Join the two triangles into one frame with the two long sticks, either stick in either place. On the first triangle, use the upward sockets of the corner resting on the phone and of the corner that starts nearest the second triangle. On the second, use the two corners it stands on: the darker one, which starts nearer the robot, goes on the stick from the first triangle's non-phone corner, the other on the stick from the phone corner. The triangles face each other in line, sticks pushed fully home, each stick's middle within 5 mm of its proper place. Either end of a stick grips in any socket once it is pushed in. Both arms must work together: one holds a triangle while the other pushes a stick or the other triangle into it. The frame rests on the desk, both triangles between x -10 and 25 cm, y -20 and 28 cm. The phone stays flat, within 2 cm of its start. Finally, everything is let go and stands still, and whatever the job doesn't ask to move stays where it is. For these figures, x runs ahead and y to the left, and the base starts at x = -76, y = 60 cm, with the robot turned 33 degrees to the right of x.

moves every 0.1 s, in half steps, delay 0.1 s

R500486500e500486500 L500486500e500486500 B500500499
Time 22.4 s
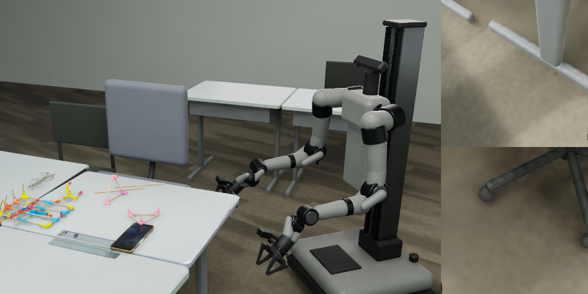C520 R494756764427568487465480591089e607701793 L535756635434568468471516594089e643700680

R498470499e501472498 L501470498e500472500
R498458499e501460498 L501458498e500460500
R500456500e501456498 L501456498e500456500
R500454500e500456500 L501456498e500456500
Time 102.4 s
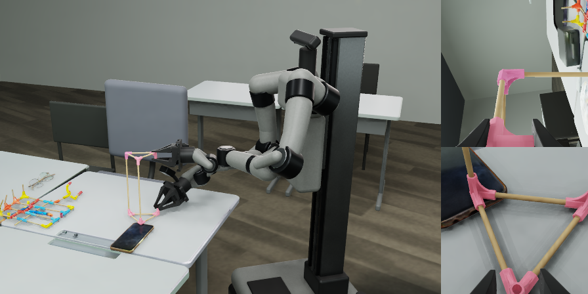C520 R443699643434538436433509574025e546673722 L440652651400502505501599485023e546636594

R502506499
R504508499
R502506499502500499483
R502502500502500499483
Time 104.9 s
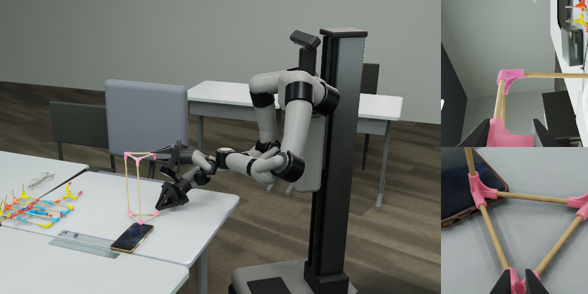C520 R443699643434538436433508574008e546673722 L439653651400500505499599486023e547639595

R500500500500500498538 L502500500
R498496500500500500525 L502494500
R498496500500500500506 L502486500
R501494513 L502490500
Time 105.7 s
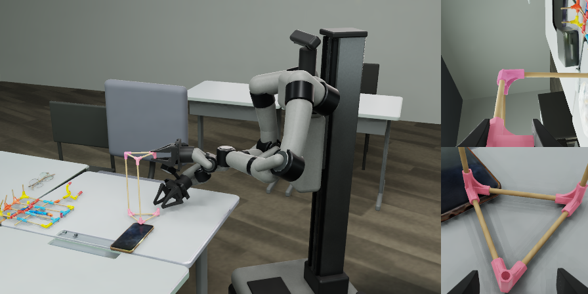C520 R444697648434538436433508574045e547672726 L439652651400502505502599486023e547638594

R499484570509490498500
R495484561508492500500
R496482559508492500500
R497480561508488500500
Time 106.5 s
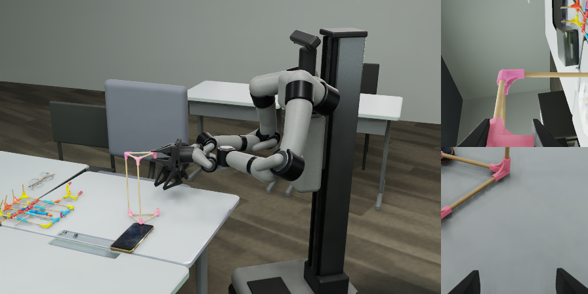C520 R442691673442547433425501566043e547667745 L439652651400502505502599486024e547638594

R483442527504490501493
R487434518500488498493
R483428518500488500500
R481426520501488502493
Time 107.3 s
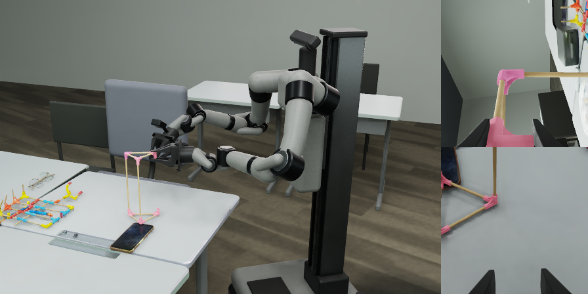C520 R435667683453549427416500554025e535656756 L439652651400502505502599486023e547638594

R484438508500488500500
R486446482500488500496
R489450452498486500500
R492454449496486499500
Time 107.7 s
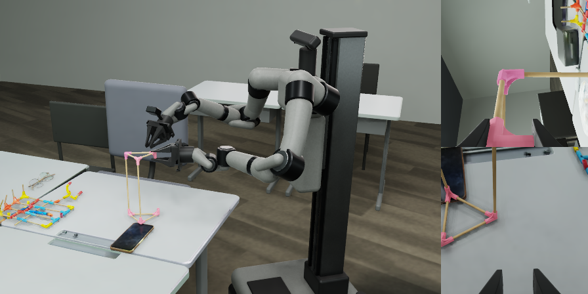C520 R432656683459550424412499547016e528650757 L439652651400502505502599486023e547638594

R491454446496486501500
R490458440496486501500
R493456436496486501500
R488452439496486501494
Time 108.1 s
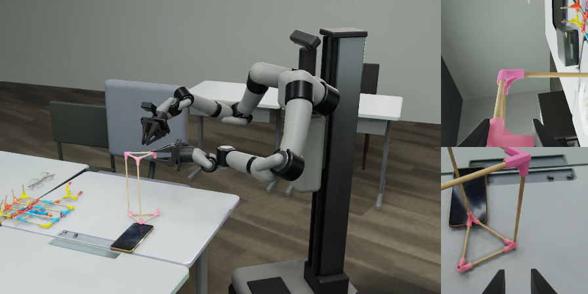C520 R430649672467548419408501538015e519645753 L439652651400502505502599486023e547638594

R489452437496486501494
R491454438496486501500
R491452438495486503500
R489454436495486503500
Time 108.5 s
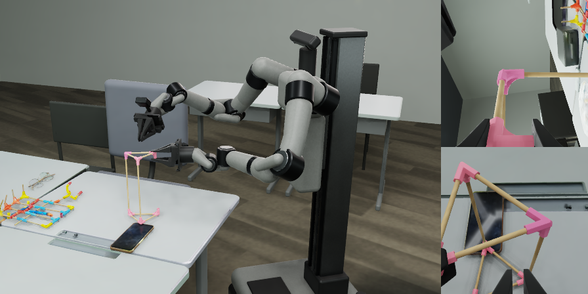C520 R428642661475546415405503530006e511640747 L439652651400502505502599486023e547638594

R492456438495486503500
R491466434498486501494
R489480429498488501494
R491504426498492501500
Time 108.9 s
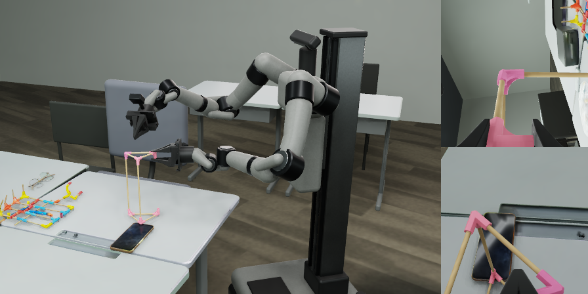C520 R426637649482544412403503522000e505636740 L439652651400502505502599486023e547638594

R494520433
R495530445 L499502498
R493532455 L500504498
R496528472 L500506500
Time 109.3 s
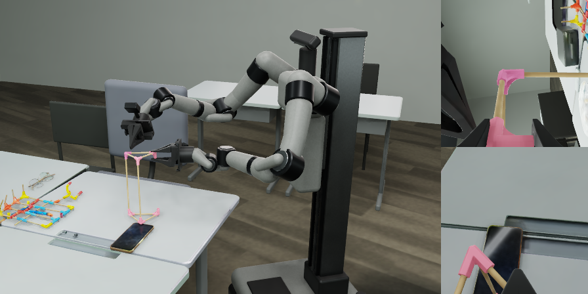C520 R424642637484544411402503519000e502636731 L439652651400502505502599486023e547638594

R501530486 L500504500
R499530496 L500508500
R500534498 L499510498
R500522498 L498508500
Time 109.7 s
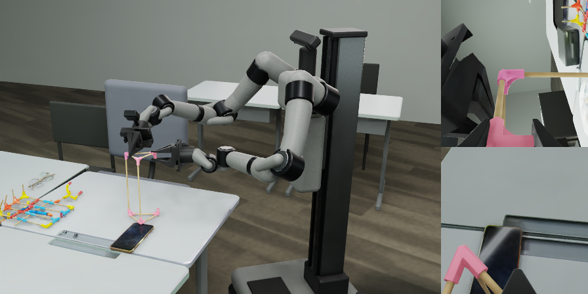C520 R424647635484543411402503519000e503637729 L439653651400502504501599486023e547638594

R500526498 L500506502
R500528500 L500504502
R502532500
R502534500 Le505512505
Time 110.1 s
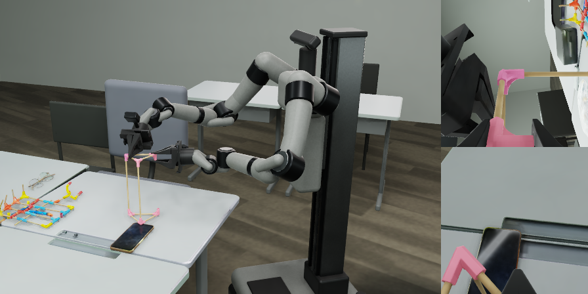C520 R424648634484541410402501518000e503638729 L439654650400502504502599486023e548638594

R504532501 L499500504e505512505
R506536501 L503502505
R506542501503502495500
R506544501503502495500
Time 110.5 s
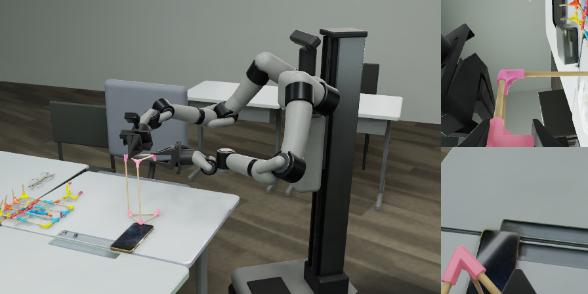C520 R423648633483540410402500518000e504639728 L439654650400502504501599486023e548639594

R505544503505502495500
R507544506506502493500
R507542504506502493500
R507542504506502493500
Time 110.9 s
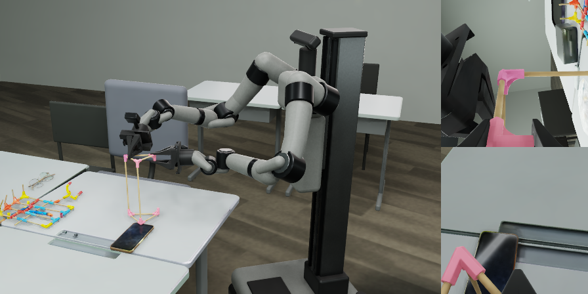C520 R423648633483539410402499518000e504639728 L439654650400502504501599485023e548640594

R507544504506502493500
R507542504506502493500
R507542504506502493500
R507542504506502493500
R507532506506502493500
R507522506506502493500
R507500506506502493500
R505476505506500493500
R505454514
R505438522
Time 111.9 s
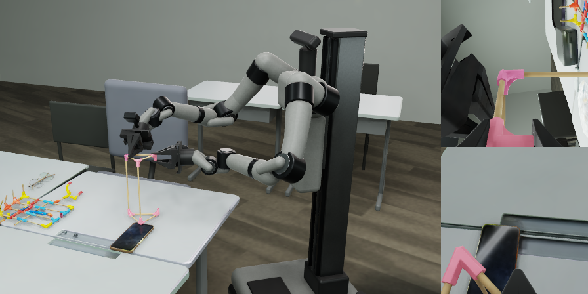C520 R424648635483544412402503520000e503638729 L439654650400502505501599485023e548640594

R507436539
R507446555
R508464553
R511488556500504500514
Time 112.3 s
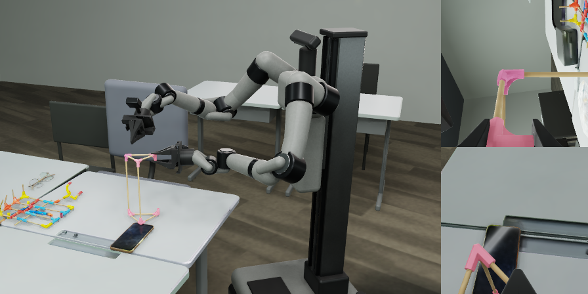C520 R425637642483544412402502519000e503635735 L439654650400502505501599485023e548640594

R515508565500508498508
R510516558502508499506
R507526557502508499504 L498494500
R508528558502510500507 L498490500
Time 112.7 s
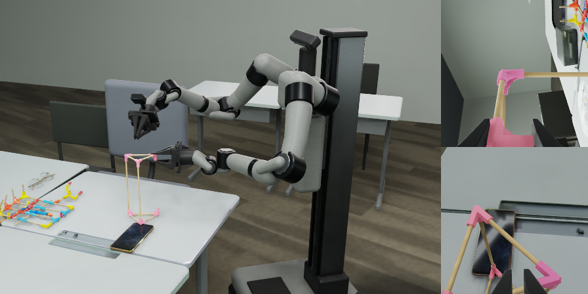C520 R427638653480544413403502523007e507637743 L439654650400502505501599486023e548640594

R508534560502512500505 L498488500
R508538560502512499508 L499482498
R509536562502510499508 L500474500
R508534560502510499505 L500472500
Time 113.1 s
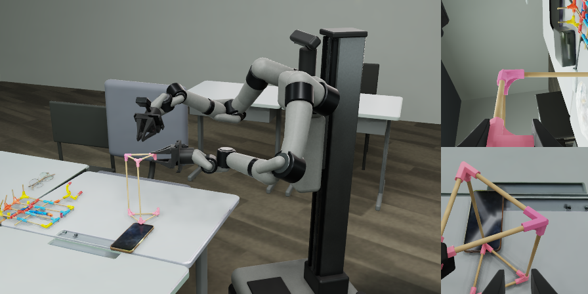C520 R428644665474546415405502530017e514642750 L439653651400504505503599486023e548639594

R510536560502510499509 L499472496
R510534560502510500509 L498474493
R508532558502512500505 L499478496
R511536556502512499509 L499482496
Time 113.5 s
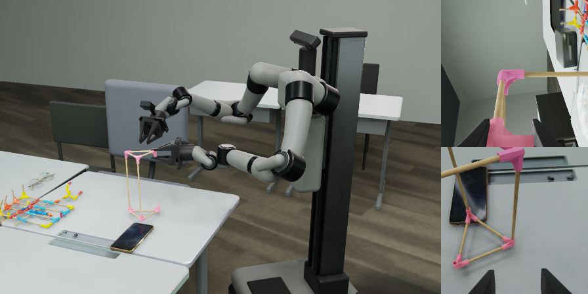C520 R429651678468547418407502538027e521645756 L439651651400504505503599486023e548638594

R512534559502510500508 L499486496
R508534558502510500505 L499486496
R510532550502508499508 L499486496
R510524542502506500508 L499488498
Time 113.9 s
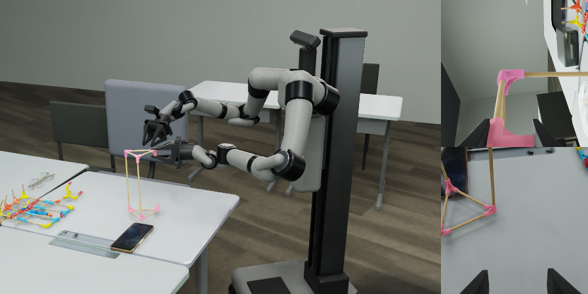C520 R431658690461549422411501545035e529649760 L439650651400504505503599486023e548638593

R507518537502506500505 L500492498
R508514527500504500500 L500494498
R507510520500504500500
R505504512
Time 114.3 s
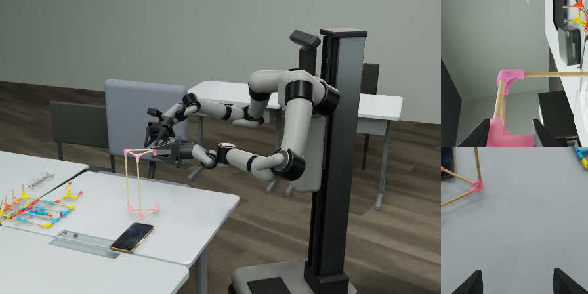C520 R432663697458550424413500549041e534650762 L439649651400503505503599486023e548637593

R504502507500500500505
R504500509500502502505
R503502513
R504504509
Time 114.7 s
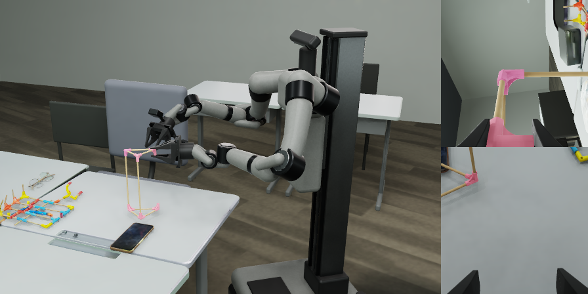C520 R432664700456550425414500550045e536651763 L439649651400503505502599486023e548637593

R503502511500502500500
R501500511
R503500505
hold
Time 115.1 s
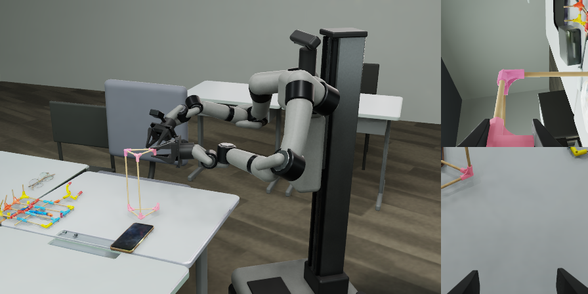C520 R432666702455551426414500552045e538651763 L439649651400503505502599486023e548637593

R500494500
R500494498
R500494498
R500496500
R500496500
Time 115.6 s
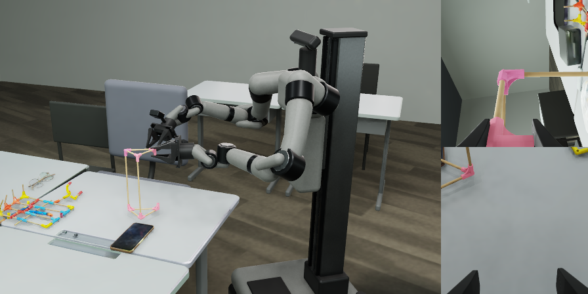C520 R433666702455550426414500552045e538652763 L439649651400503505502599486023e548637593

hold
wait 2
L496496499507496498490
L492492498512494493490
L484488498522490485490
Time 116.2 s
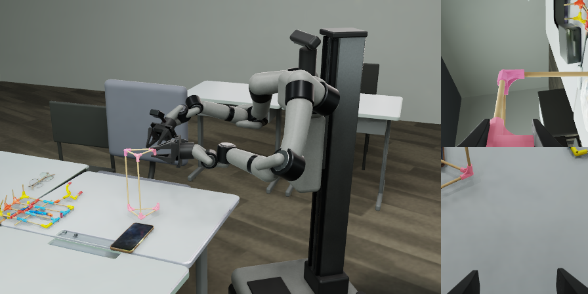C520 R433665702455550426414500552045e538651763 L439649650400504503503599487023e547637594

L478482497529486482490
L476482496533484481490
L479490501534486479490
L478496499534484479490
